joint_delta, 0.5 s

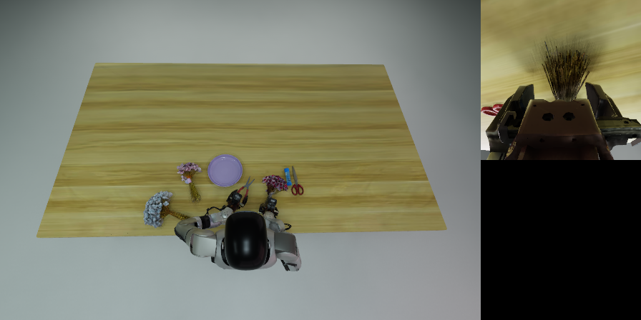R joints 16 -18 24 -24 55 36 -56, 199 -135 35, 55 -15 -82, 32 95 4, 57. L joints -23 37 -81 -2 -48 -7 35, 257 4 65, 76 -46 -46, 51 86 -2, 54. Camera -35 16 1167, 40 0 -92, 0 -100 0

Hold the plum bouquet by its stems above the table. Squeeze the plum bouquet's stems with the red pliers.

R754114257248655399905501 L507221555691401619705498
